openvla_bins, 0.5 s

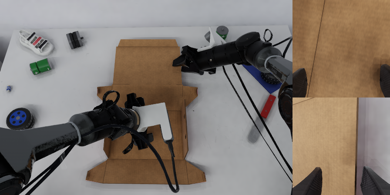R 106 -98 803, -69 10 72, 70 36 62, 36. L -6 68 739, 29 11 95, 23 96 -18, 70. Camera 706, -2 -49 -87

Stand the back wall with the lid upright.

114 131 130 133 125 122 103 128 128 128 128 128 128 201
